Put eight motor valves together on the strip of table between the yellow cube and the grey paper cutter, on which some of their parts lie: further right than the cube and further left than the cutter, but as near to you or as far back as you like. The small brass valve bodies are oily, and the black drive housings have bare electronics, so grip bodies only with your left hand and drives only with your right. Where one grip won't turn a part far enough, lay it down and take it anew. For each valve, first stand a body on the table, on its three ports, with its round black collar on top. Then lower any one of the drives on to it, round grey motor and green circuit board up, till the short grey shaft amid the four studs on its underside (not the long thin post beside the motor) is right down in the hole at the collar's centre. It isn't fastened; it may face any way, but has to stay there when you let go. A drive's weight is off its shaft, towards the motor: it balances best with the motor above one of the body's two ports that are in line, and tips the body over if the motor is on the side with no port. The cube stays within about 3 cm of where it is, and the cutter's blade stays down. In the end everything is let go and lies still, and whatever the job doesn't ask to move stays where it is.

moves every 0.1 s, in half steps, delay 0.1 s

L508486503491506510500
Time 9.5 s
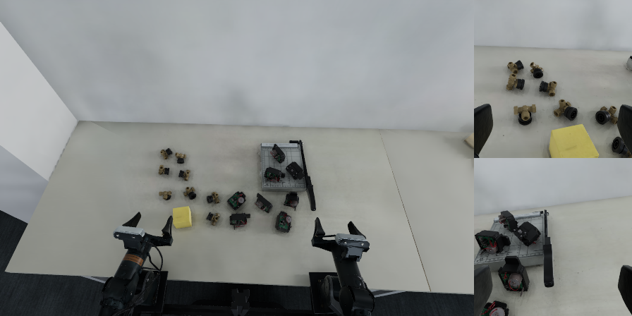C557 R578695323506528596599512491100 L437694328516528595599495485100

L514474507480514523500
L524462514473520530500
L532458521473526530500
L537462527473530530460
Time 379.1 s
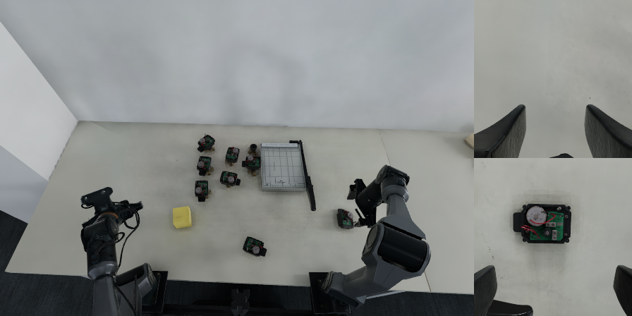C557 R603711335491600496498496400092 L407691335474576559592502538046

R494490506506504448500
R499502509507502461500
R504510512508502474500
R507512512508500484500
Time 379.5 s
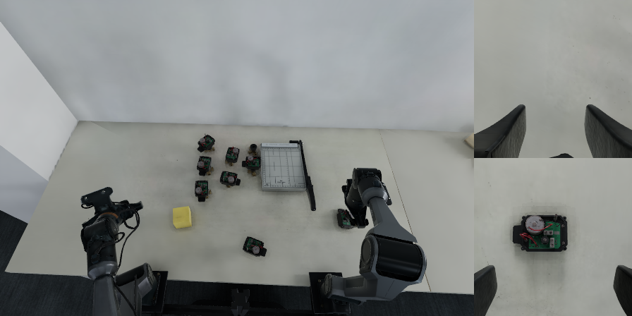C557 R600711334518598495496496400092 L407691335474576559592502538046

R505512511507500486500
R505514511506500487500
R505514511507500490500
R503516509506498492500
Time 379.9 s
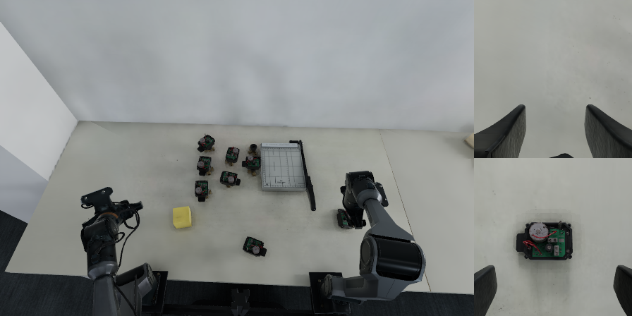C557 R601713335525597498495499400092 L407691335474576559592502538046

R502512508503498492500
R502506508502498494500
R503502507
R502500504
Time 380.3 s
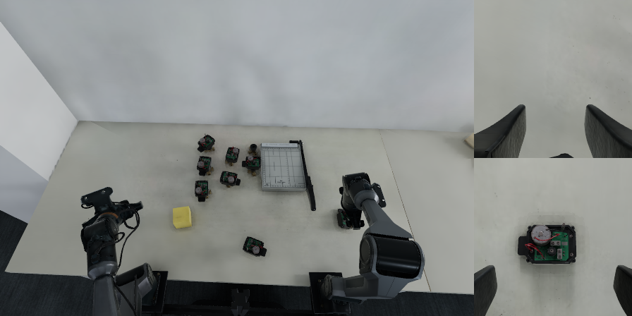C557 R601715336527596499495500400092 L407691335474576559592502538046

R502500504
R502500504
R502500504
hold
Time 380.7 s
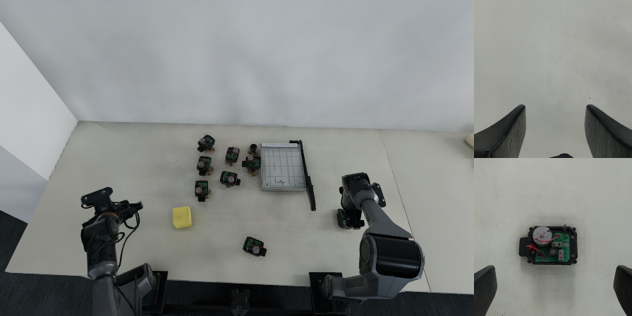C557 R602715336528596499495501400092 L407691335474576559592502538046

hold
hold
hold
R508528503499502494500
R517554504498502489500
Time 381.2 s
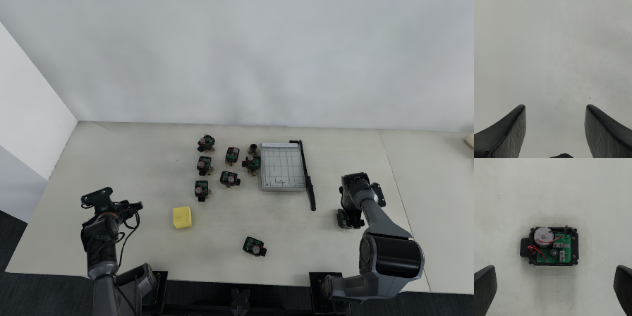C557 R602715336529596499496501400092 L407691335474576559592502538046

R523576506499502487500
R523582506501500488500
R517564507501500491500
R513550506
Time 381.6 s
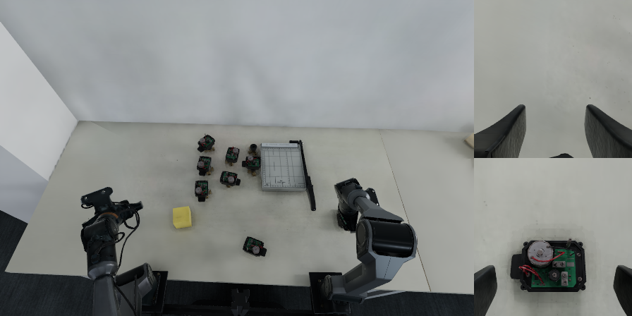C557 R605726336535594497495499400092 L407691335474576559592502538046

R509542504
R507534500
R506526499
R506514499502500501484
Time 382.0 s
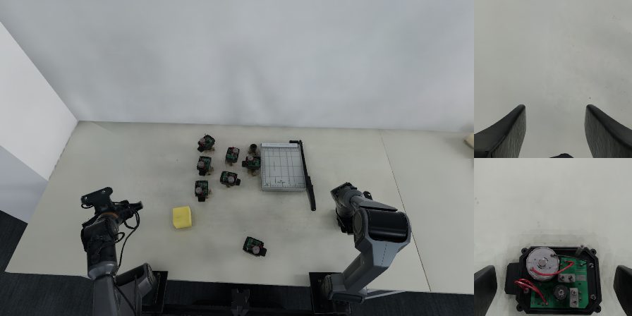C557 R606735337537593499496500400092 L407691335474576559592502538046

R504506498501502503484
R504500498499502502493
R504500498
R502500497
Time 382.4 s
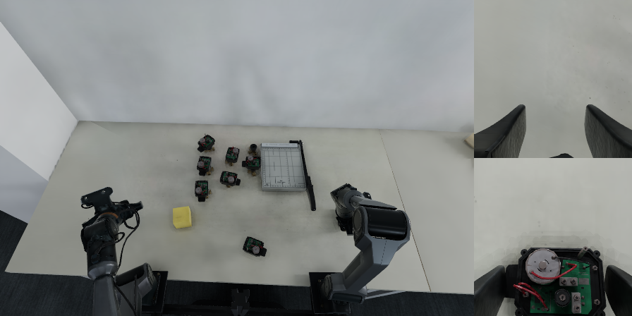C557 R606736338536593499496501400077 L407691335474576559592502538046

R504498498
hold
hold
R500498500500502500474
R502498501501500498474
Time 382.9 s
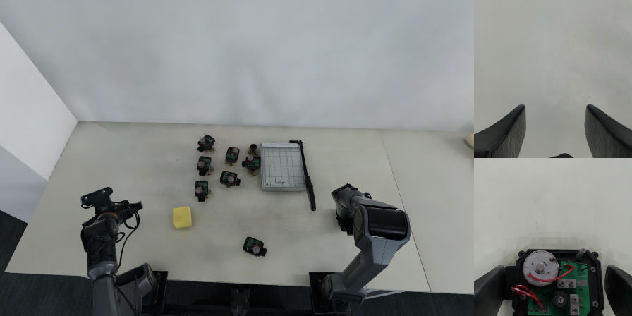C557 R606736337536593499496500400071 L407691335474576559592502538046

R502498501501500498487
R500500500500500500487
R500500500500500500487
R498470506500496500490
R497440512502494501490
R487432537502482501490
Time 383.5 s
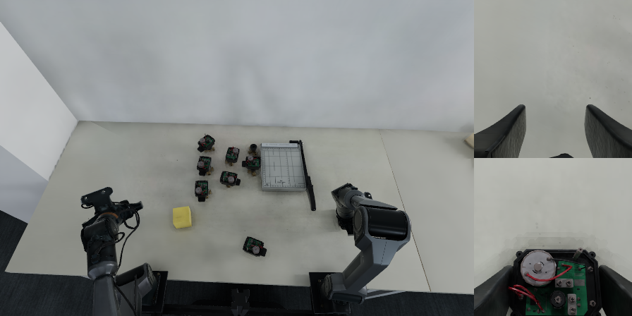C557 R607736337536593498496500400064 L407691335474576559592502538046

R480440559503470502490
R480460554503470502490
R475470563505466503490
R470472569505462503490
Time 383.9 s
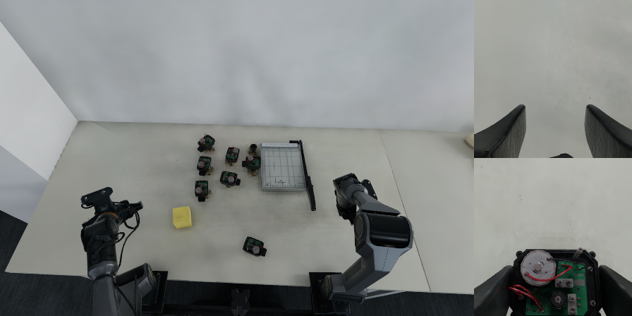C557 R605726346534594504509501400064 L407691335474576559592502538046

R475476558503468502490
R473478559503466502490
R468478565503462502490
R471482553502470501490
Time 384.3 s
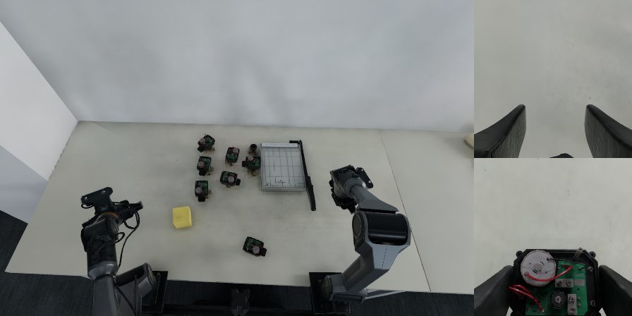C557 R601723356531594512527504404064 L407691335474576559592502538046

R468478558504466501490
R464474565504462501490
R470478552504468501490
R465474556506466499490
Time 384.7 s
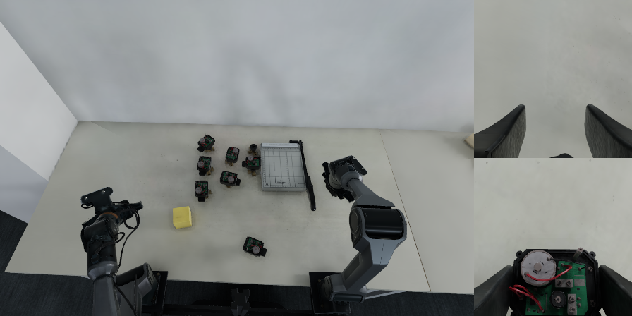C557 R597720365528594519544505410064 L407691335474576559592502538046

R460470562507462497490
R466474554506468499490
R460474555508466498490
R454474561508462498490
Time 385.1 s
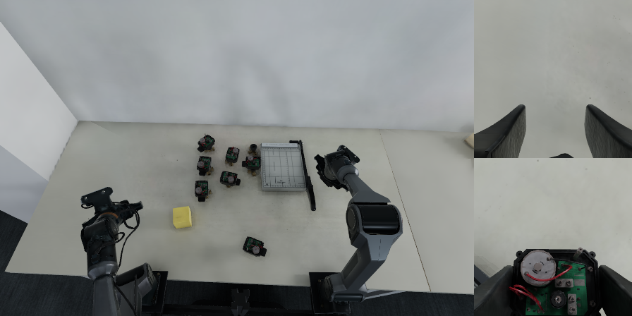C557 R592716374525593526559506420064 L407691335474576559592502538046

R447474568508454496490
R441476573509450497490
R439484570509450497490
R437490568509450497490
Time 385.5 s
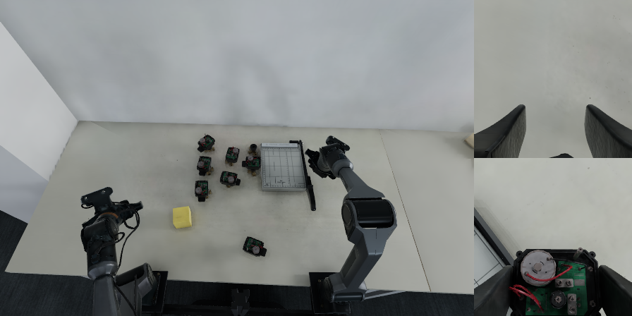C557 R586714383519593532576506436064 L407691335474576559592502538046

R434492569511450495490
R433492568513450495490
R431490567514450493490
R431488567516450494490
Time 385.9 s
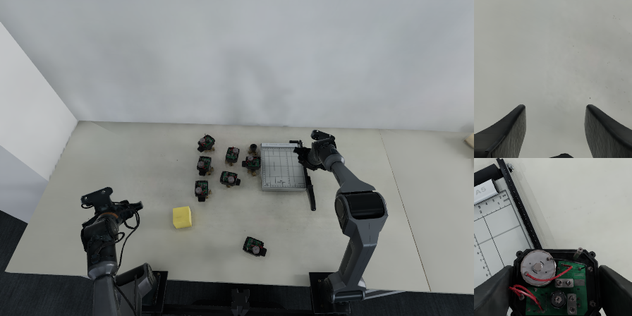C557 R578716391513592537589505455064 L407691335474576559592502538046

R429488566516450494490
R430488564517450492490
R427488562517452492490
R425486561519452493490
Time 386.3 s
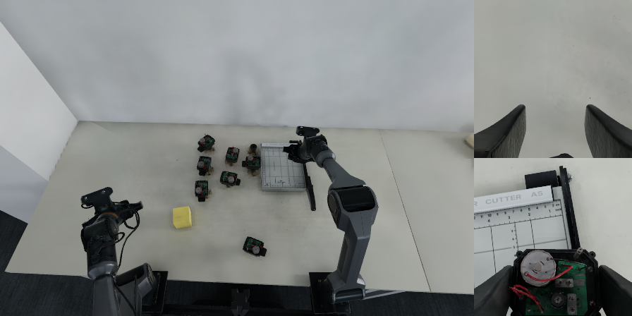C557 R567717401505590543599502485064 L407691335474576559592502538046

R444484547517466497490
R449482540517474497490
R449482536514478497490
R448482537514480497490
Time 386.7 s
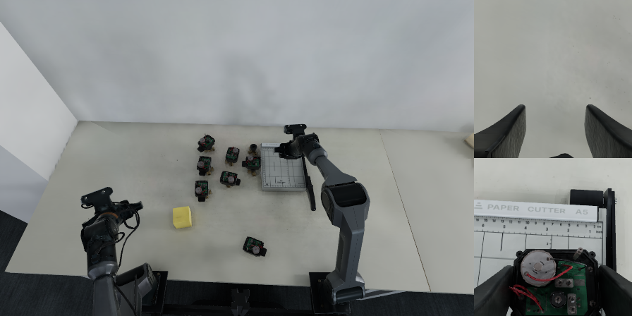C557 R558719407499589546600499503064 L407691335474576559592502538046

R457480531513484499490
R462480525512490501490
R467480521511494502490
R468480519511496502490
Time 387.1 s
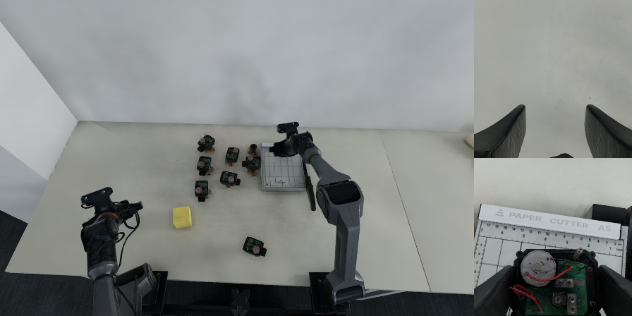C557 R553719410497588548599497511064 L407691335474576559592502538046

R472480517511496502490
R472480517509498501490
R473480518509498501490
R478480514509498501490
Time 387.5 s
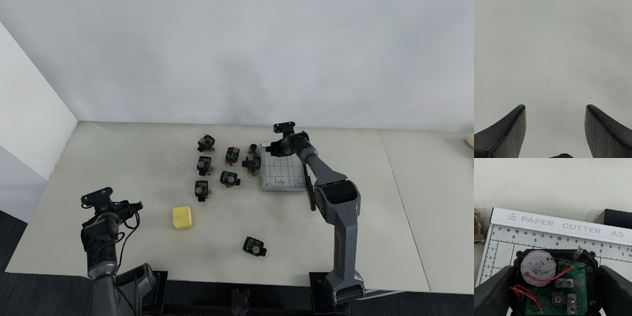C557 R549719411496587549599498512064 L407691335474576559592502538046

R482482512508498503490
R483482510506500502490
R487482513506500502490
R488480511506500502490
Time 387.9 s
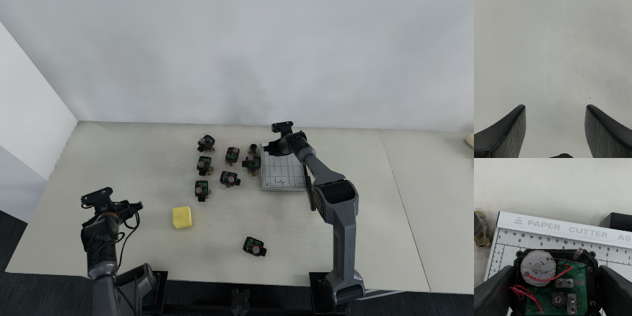C557 R548720411496587549599498512064 L407691335474576559592502538046

R491480510507498500490
R492480509507498500490
R492480509507498500490
R492480509509498501490
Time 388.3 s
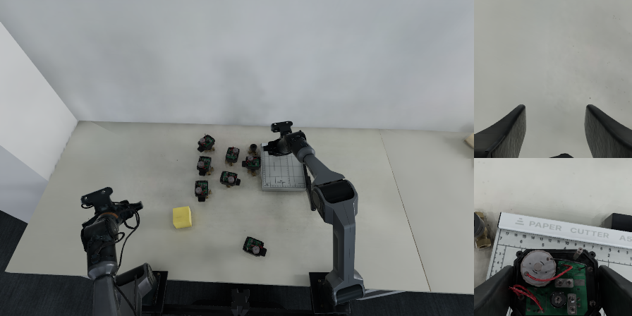C557 R547720411496587549599498512064 L407691335474576559592502538046

R492482509506498502490
R494482508506500502490
R497484508506500502490
R497488505
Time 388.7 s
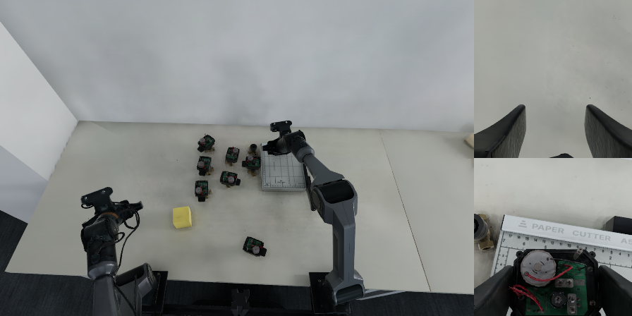C557 R547719412496587550599498512064 L407691335474576559592502538046

R498492503
hold
hold
hold
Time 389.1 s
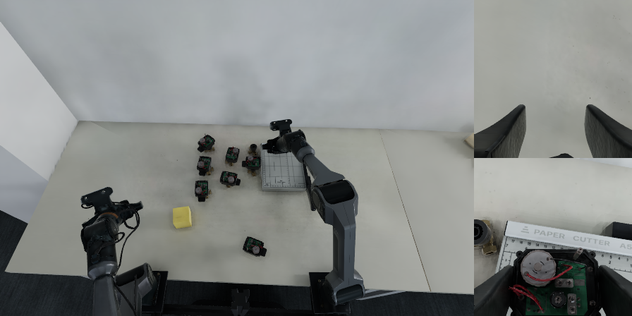C557 R546717413495586552599498512064 L407691335474576559592502538046

hold
R477502516503496499490
R452502532506492502490
R453502531504492501490
R444510530503490502490
R438516531503490502490
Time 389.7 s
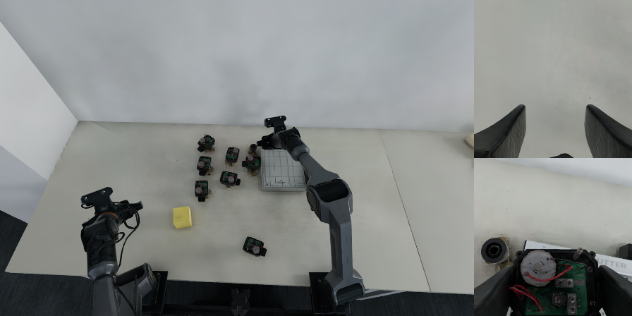C557 R539715418492583556599498516064 L407691335474576559592502538046

R432516533503488502490
R451516520500492500490
R453518512500492500490
R457520510499494502490
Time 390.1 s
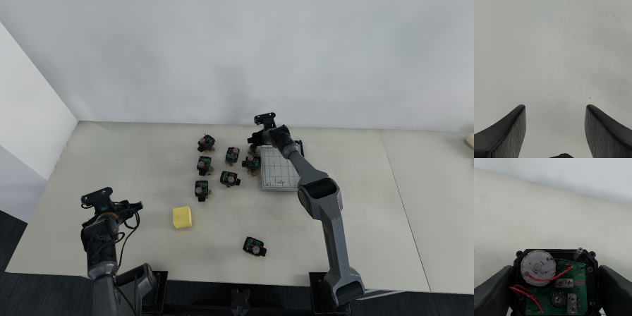C557 R530716423488580559598499521064 L407691335474576559592502538046

R459520511499494502490
R471520507
R476522503497496501490
R480524501
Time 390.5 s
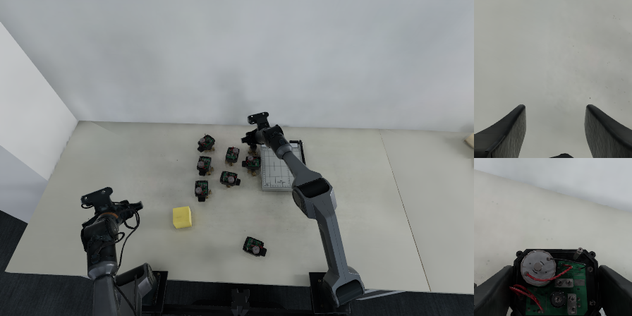C557 R524717426486579560597499524064 L407691335474576559592502538046

R481524499
R483522500497498501490
R488524499
R494524498
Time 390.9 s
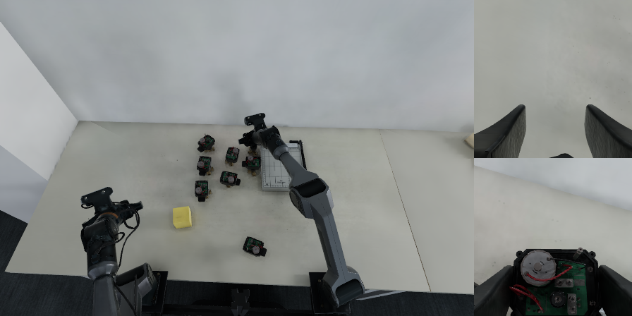C557 R521719426485579560597499526064 L407691335474576559592502538046

R496522499
R496522499
R497522498
R498520499
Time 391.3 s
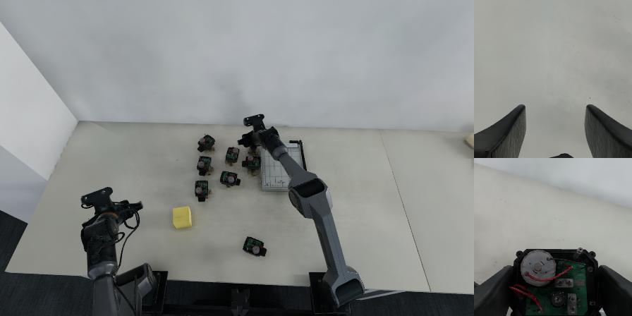C557 R520720426485579560597499526065 L407691335474576559592502538046

R499520497
R501518498
R501518498
R501516498
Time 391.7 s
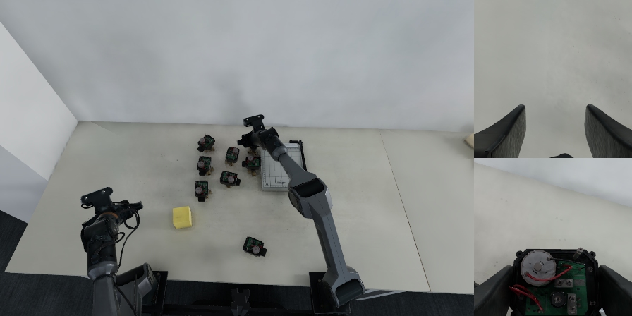C557 R520721426484579560597499526065 L407691335474576559592502538046

R501514498
R501510498
R500504500
hold
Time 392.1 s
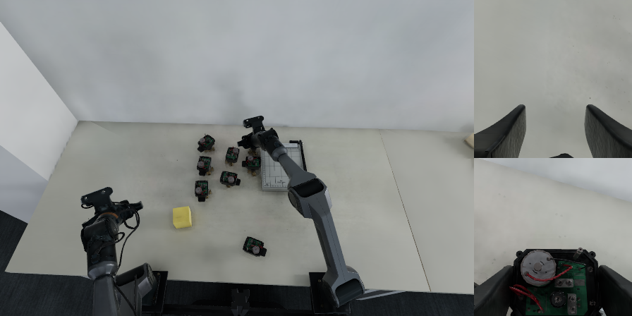C557 R520723426485579559597499526065 L407691335474576559592502538046

hold
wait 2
R498500499
R497502498
hold
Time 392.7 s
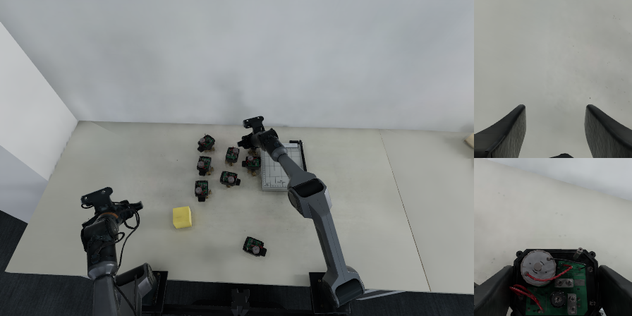C557 R520723426485579559597499526065 L407691335474576559592502538046

hold
hold
hold
hold
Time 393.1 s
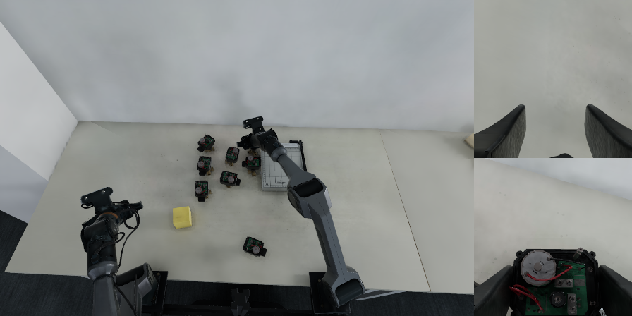C557 R519724425485579559597499526065 L407691335474576559592502538046

hold
R500502500
R500504500
R500508500
R501510498498500499490
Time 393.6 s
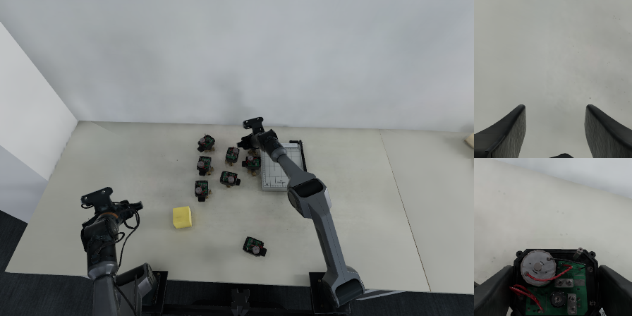C557 R520724425485579559597499526065 L407691335474576559592502538046

R500500500500500500490
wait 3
R499488502502500501490
R499474502503500502490
R499476502
R499478502
R502488501
